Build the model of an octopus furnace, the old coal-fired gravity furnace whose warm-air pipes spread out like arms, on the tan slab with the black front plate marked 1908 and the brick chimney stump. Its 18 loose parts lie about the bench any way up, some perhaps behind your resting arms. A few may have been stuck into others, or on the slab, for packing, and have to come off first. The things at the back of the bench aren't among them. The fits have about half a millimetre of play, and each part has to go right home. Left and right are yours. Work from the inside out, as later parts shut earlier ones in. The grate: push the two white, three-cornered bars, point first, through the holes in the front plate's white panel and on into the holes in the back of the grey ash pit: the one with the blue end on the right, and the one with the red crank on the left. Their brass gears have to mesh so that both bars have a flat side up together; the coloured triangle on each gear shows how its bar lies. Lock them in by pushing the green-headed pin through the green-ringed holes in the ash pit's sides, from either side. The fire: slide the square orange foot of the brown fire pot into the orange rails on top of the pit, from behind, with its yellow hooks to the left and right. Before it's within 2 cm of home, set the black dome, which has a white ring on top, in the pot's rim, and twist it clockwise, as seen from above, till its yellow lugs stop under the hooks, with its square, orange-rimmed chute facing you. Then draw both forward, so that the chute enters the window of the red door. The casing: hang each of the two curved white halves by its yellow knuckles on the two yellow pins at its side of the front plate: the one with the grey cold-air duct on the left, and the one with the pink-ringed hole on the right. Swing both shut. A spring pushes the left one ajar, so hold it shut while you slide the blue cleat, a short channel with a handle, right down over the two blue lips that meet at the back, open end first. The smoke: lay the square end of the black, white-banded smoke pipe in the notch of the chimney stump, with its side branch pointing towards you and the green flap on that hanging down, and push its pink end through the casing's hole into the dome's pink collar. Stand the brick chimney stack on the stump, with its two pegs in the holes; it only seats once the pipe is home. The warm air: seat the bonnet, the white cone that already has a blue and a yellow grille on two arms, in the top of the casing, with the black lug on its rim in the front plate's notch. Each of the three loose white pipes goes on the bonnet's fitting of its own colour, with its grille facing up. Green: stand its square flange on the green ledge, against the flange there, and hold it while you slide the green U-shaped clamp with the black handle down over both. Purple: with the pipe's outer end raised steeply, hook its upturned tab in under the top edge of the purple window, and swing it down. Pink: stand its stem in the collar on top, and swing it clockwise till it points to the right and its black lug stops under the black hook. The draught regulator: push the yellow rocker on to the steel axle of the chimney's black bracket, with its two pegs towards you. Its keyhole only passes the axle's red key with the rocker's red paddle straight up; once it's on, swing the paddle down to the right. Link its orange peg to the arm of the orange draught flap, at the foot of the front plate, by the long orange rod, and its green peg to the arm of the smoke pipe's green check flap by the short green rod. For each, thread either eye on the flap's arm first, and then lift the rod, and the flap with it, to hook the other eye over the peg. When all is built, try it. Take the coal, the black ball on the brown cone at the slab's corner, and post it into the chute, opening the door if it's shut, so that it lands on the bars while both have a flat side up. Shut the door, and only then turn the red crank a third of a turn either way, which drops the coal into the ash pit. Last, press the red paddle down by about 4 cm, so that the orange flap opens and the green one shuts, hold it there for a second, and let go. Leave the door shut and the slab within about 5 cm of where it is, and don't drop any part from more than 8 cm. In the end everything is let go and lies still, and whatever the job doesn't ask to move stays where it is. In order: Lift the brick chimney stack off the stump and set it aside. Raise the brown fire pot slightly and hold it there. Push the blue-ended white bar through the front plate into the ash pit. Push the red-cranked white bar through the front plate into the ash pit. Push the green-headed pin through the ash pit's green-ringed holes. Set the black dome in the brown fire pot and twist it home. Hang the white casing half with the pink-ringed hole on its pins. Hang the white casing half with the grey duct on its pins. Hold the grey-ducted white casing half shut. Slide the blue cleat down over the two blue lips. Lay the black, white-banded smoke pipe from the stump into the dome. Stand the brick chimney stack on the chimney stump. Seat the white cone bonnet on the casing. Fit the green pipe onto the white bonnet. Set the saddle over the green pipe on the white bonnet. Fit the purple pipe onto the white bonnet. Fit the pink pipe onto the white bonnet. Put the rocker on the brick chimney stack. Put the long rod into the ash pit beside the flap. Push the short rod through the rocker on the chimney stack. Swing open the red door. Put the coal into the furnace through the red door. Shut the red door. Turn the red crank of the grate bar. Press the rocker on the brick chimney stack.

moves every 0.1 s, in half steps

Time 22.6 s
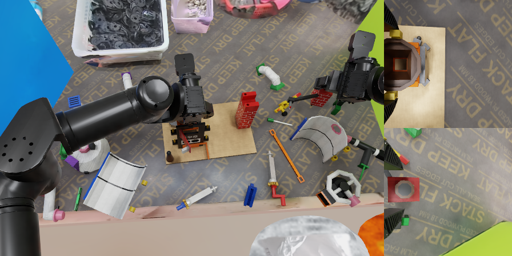C566 R611690374513588546596500474055e612624269 L502696351497597525599500512089e435620289

L499498514
L499498512
L499498514
L499498516
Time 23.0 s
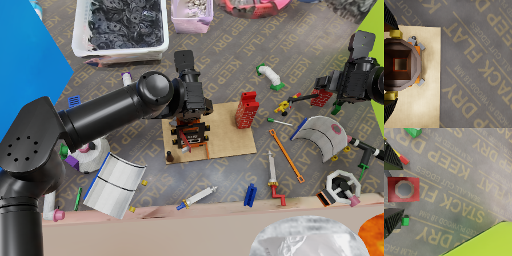C566 R611690374513588546596500474055e612624269 L502696354497597525599500512089e437620289

L499498514
L499498514
L499498514
L497498516
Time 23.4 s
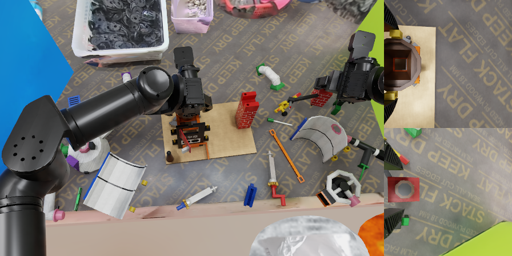C566 R611690374513588546596500474055e612624269 L502696356497597525599500512089e439620289

L499498514
L499498514
L499498514
L497498516
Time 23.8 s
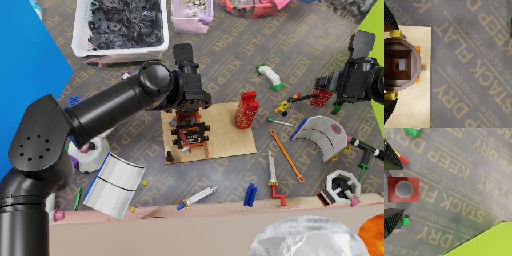C566 R611690374513588546596500474055e612624269 L501696359497597525599500512089e442620290

L499498514
L499498516
L497498516e514510499
L497498516e514512499
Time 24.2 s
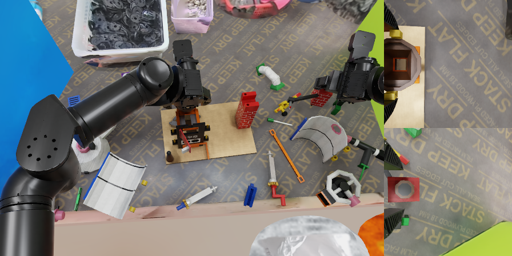C566 R611690374513588546596500474055e612624269 L501696362497597525599500512089e445621290

L499500512
L499498514
L499498516
L497498516
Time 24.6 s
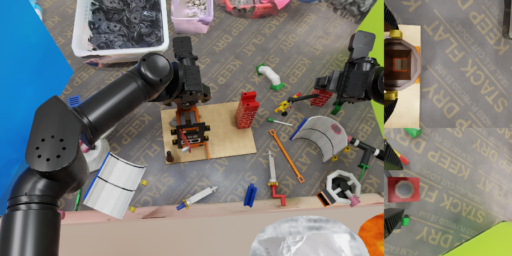C566 R611690374513588546596500474055e612624269 L501696365497597525599500512089e448621290

L495498514
L495492510
L497488508
L499482508
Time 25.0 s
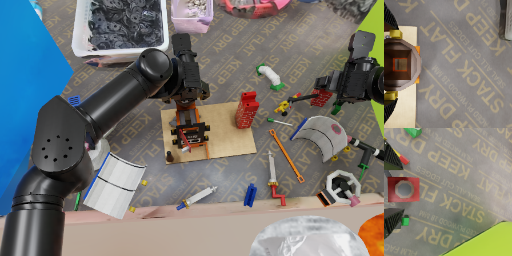C566 R611690374513588546596500474055e612624269 L500695366497597525599500512089e450621290

L500484506
L500490504
L502494502
L502494502
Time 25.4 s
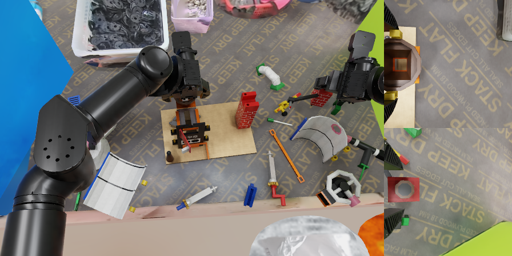C566 R611690374513588546596500474055e612624269 L500694367497597525599500513089e451620290

L500494502
hold
hold
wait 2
R494482494500492498500 L486480493
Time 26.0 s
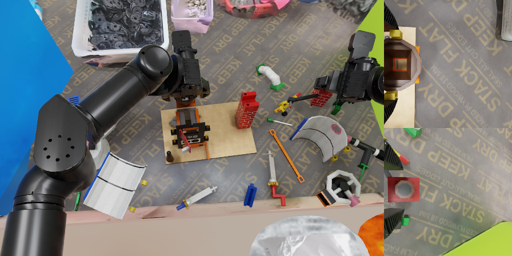C566 R611690373513588546597499475055e612623269 L500693367497597525599500512089e449620290

R485462487498482498500 L473462484
R473440480498472494479 L448446473
R466430474496466492479 L435442460
R458450471496466494483 L431466460
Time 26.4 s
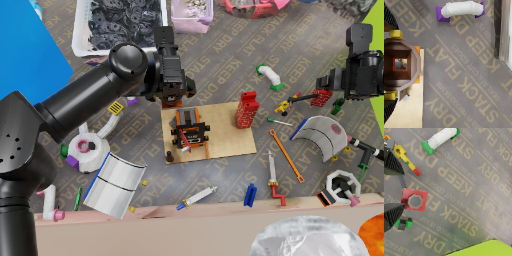C566 R605679369506589546600496495038e614618268 L488683361496597525599500513089e432616288

R458474471498472494493 L439494462
R458492465496474492500 L441512460
R452496463496474494500 L440522464
R451498461498474494500 L444532465
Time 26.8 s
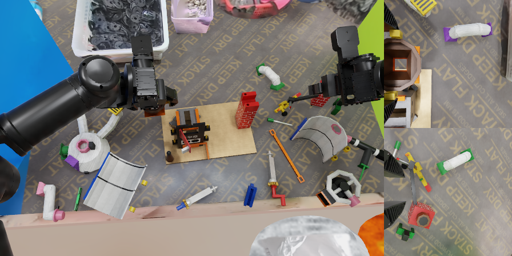C566 R596677363502590544599492511034e616616266 L478684355497597525599500513089e418616284

R451504459498474494500 L446538465
R447508459496474494500 L452548467
R447508459496474494500 L458556471
R449506459496474494500 L460562472500500500490
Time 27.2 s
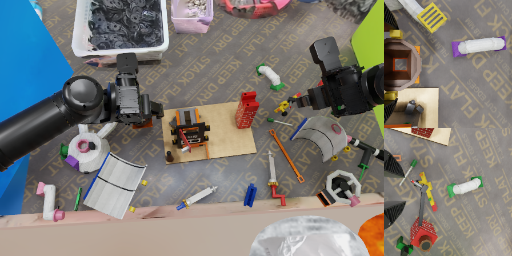C566 R585677354497591542594488532034e618616264 L467694349497597526599500513089e407621278

R449506457496474494500 L462566474
R447504459496474496500e504484496 L466570476
R449504459496474496500e504480496 L471572478
R475502478498486494500 L481544485
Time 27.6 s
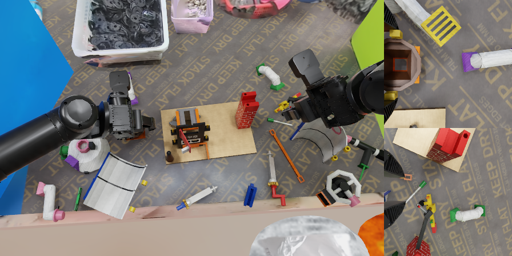C566 R575677347493592539587487548034e619614263 L460707345497597526599500513089e403625275

R468504474498484494500 L494516492
R454506463498476494500
R447504459496474496500
R447502459496474496500e494480504
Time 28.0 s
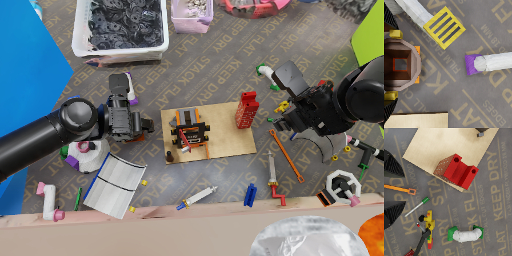C566 R567678340491593536579485559034e618614264 L460708344497597525599500513089e402626274

R445502459498472494500e492474506
R451504461498474492500
R449506461496474494500
R445506457496472494500
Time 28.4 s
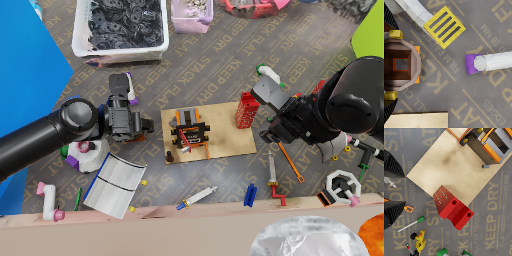C566 R555679332488594531565484575034e616610266 L460708344497597526599500513089e402626274

R447504461498476494500e485476513
R447504461498476494500e483470513
R449508457496472494500
R451510461496474494500
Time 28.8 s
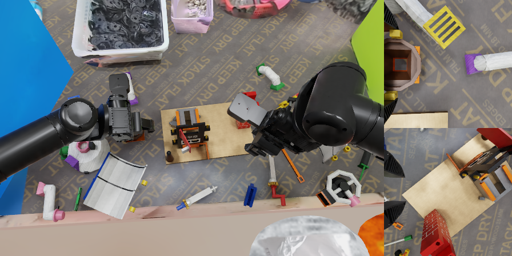C566 R546680324486595527551484584034e613606269 L460708344497597526599500513089e402626274

R451510461496474494500
R443508457496472494500e471472520
R447508459498474494500e471466516
R453508461498474494500
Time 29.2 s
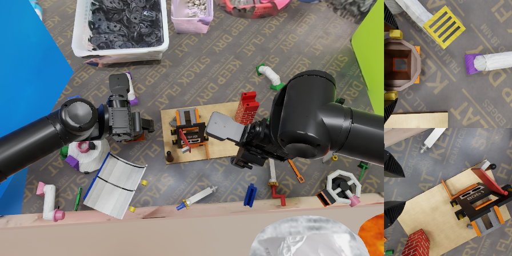C566 R534682316485597522532484593034e606602273 L460708344497597526599500513089e402626274

R449510457496472494500
R451510461496476494500
R449508461498476494500e457470519
R445508459498472494500e453464519
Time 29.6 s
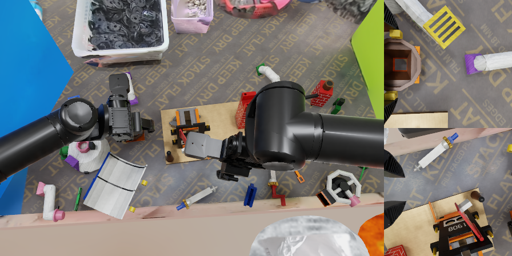C566 R523683308485598516514486598034e598599277 L460708344497597526599500513089e402626274

R453508461498474494500
R453510461496476494500
R447510457496472494500
R449510459496474494500e447474513
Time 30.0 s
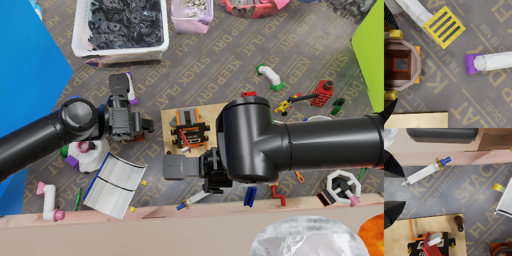C566 R513685299487598511495488599034e588596281 L460708344497597526599500513089e402626274

R449510461496474494500e443472512
R451512461498472492500
R456512463498476494500
R460528466496474494500
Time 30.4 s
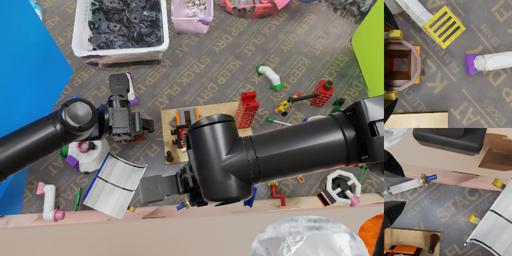C566 R504687292489599507479490597034e578592284 L460708344497597526599500513089e402626274

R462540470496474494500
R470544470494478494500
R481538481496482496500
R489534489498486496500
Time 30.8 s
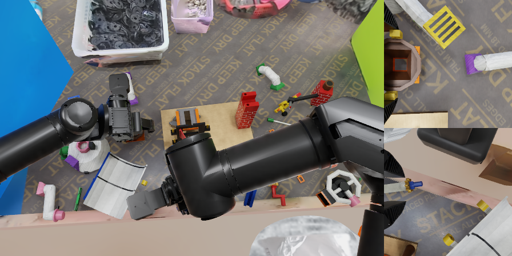C566 R497694288491600504461493592034e570595286 L460708344497597526599500513089e402626274

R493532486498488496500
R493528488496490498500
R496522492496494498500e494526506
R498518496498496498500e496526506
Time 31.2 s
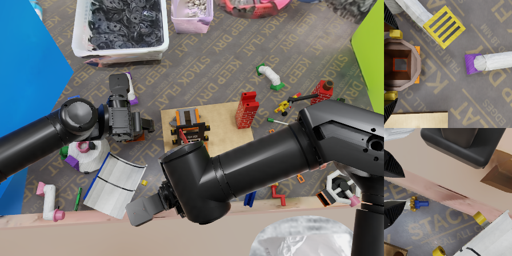C566 R496699286493600502455495589034e567598287 L460708344497597526599500513089e402626274

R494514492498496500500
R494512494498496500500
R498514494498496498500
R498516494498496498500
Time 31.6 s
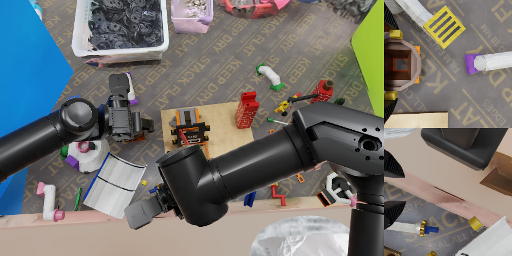C566 R495701286493600501453496588034e566599287 L460708344497597526599500513089e402626274

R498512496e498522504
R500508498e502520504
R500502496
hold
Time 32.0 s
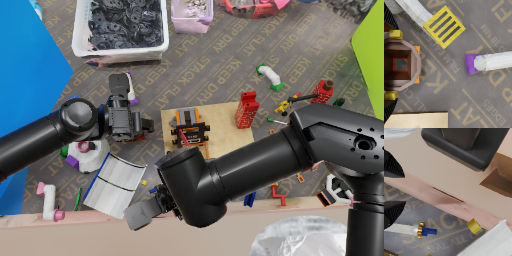C566 R495702285493600501452496588034e566602288 L460708344497597526599500513089e402626274

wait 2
R499502512506502502500
R498504526514506505500
R495504540521510509500
R495504540519510509500
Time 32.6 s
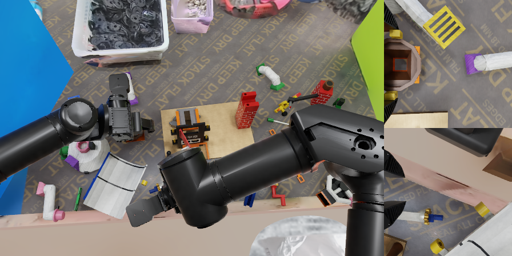C566 R494703292490599512457485589034e567604288 L460708344497597526599500513089e402626274

R494504534516508507500
R497502520510504505500
R497502516508504503500
R497502520508506503500
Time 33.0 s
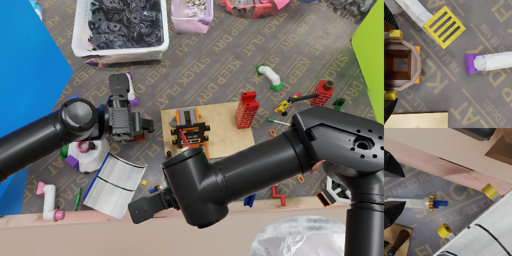C566 R494703297487597521461476589034e568608288 L460708344497597526599500513089e402626274

R497502518508506503500
R497500516508504503500
R497502514506502504500e500490500
R499502514504502504500e498486498
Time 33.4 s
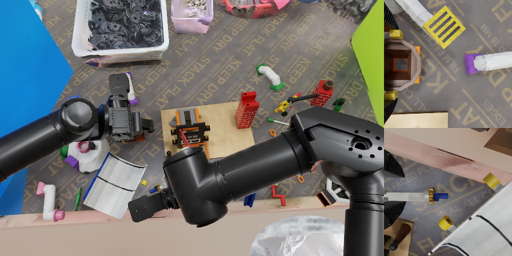C566 R493704299485596525463471588034e568609289 L460708344497597526599500513089e402626274

R501500518506504502500
R501500516506504502500
R499502510
R498500506
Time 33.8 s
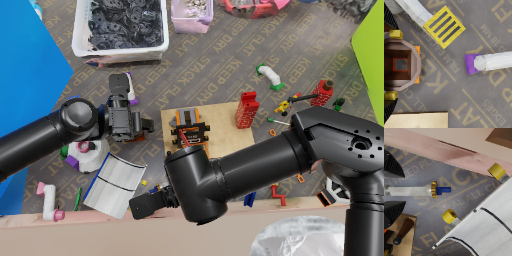C566 R493704301484595528465468588034e568609289 L460708344497597526599500513089e402626274

hold
hold
hold
R498510506502500502500
R497520508
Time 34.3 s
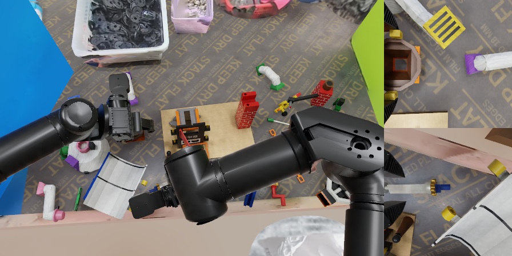C566 R492704302484594529465467588034e568609289 L460708344497597526599500513089e402626274

R499530508498500502500
R497532508
R499530508
R498518502
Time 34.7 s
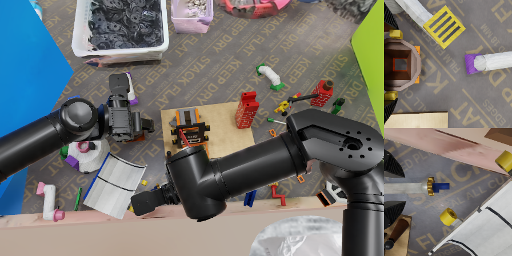C566 R492709304483594529466467588034e568612289 L460708344497597526599500513089e402626274

R498514500
R498514502
R498516502
R498516502
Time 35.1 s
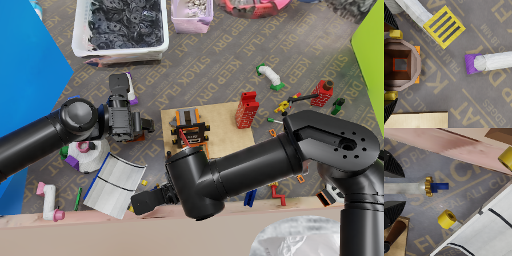C566 R491712305483594529466467588034e567613289 L460708344497597526599500513089e402626274

R498514502
R500514502e504518500
R498514502e506520500
R500508498498500502466
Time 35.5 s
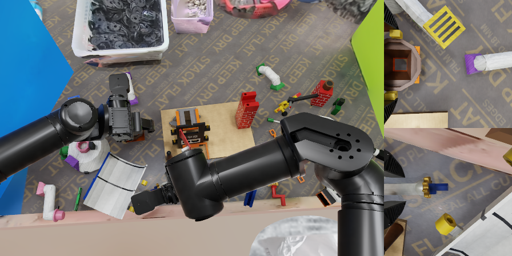C566 R491714306483594529465467588029e567616289 L460708344497597526599500513089e402626274

R500502500500500502466
R500500498500500500475
R498500498500500500484
R498500498500500500484
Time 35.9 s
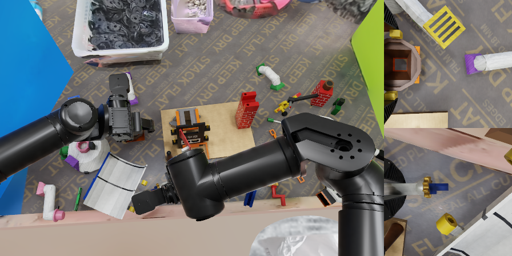C566 R491715306482594529466467588016e568615289 L460708344497597526599500513089e402626274

R500500498500500500484
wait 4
R506490500500494500490
R514478501500490500490
R533478510502480500490
R545484513502472498490
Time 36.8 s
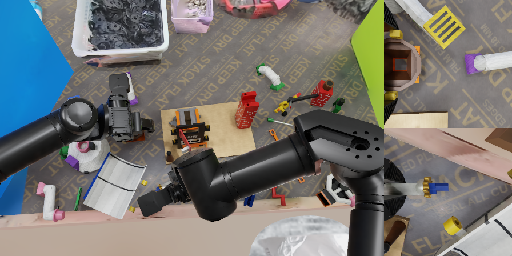C566 R494712305479594526456467584016e573610288 L460708344497597526599500513089e402626274

R559494510502470496490
R551496511502474498490e557468482
R541500507500482498490e543486487
R528506504500486498490
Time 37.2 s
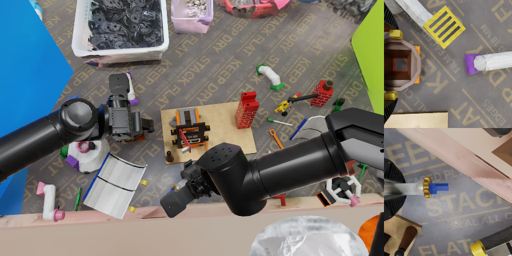C566 R502711307476594522442467575016e583604285 L460708344497597526599500513089e402626274

R522508505502488498490
R522508505502490498490
R518506505500492500490
R516506505500492500490
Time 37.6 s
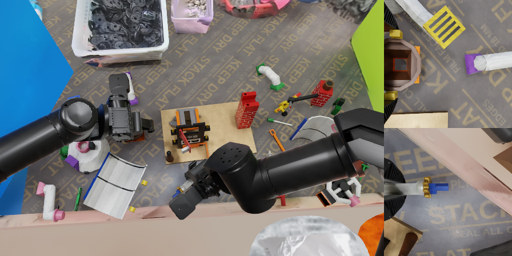C566 R505713307474594521437467571016e585602284 L460708344497597526599500513089e402626274

R516504507500494498490
R514502507502496498490
R508502507
R504504506
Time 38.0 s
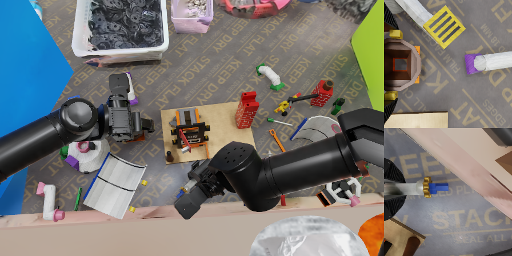C566 R507714307475595520435468569016e586601284 L460708344497597526599500513089e402626274

R500504504
R500506502
R500504502
R502504502
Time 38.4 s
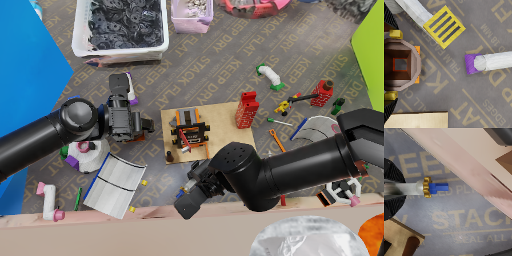C566 R507714307474594521435467568016e586602284 L460708344497597526599500513089e402626274

R502504502
R502504502
R502504502
R502504502
R504502500
R504502500
R504502500500500500516
R504502500500500500516
R502502500500500500514
R498500500500500500506
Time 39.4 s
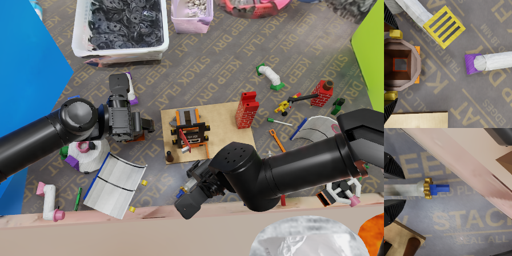C566 R507715308474594521435467568029e586602284 L460708344497597526599500513089e402626274

hold
hold
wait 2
R506474496
R513448489
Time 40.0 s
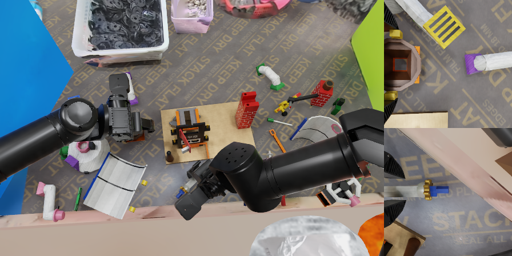C566 R508714307475595520435468569031e587601283 L460708344497597526599500513089e402626274

R492452474504500504500
R469474460506500506500
R459490450504498506500
R463496456504498506500
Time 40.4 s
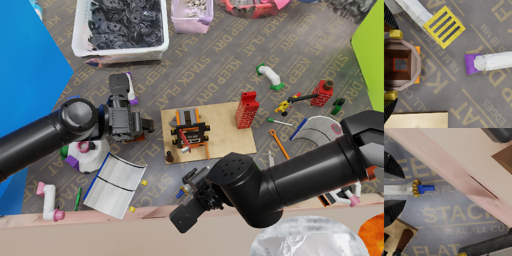C566 R504707301472593524436464568031e587599283 L460708344497597526599500513089e402626274

R470498466e489528511
R482500475e496522506
R483502481500498504500
R485502483
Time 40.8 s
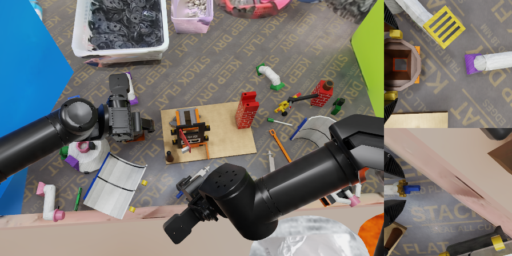C566 R500707296470592525437461567031e585604285 L460708344497597526599500513089e402626274

R485502481502500502500
R487502487
R487502487
R489502489500500502500
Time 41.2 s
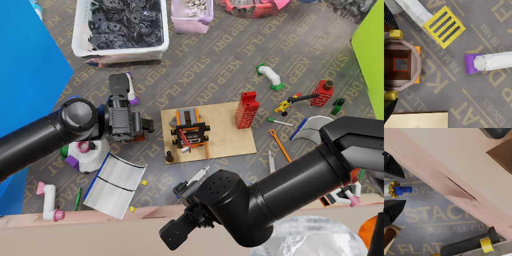C566 R497708293469591527438459567031e582606286 L460708344497597526599500513089e402626274

R489500489
R491502489
R492500493502498502500
R496500496
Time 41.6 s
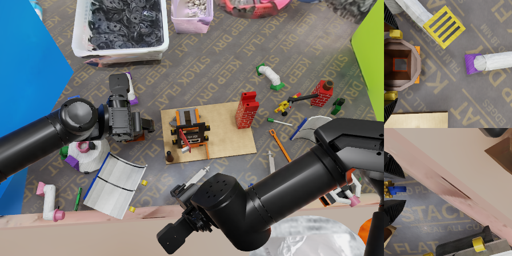C566 R496708292468591527438458566031e581607286 L460708344497597526599500513089e402626274

hold
hold
hold
R498512502
R494520504
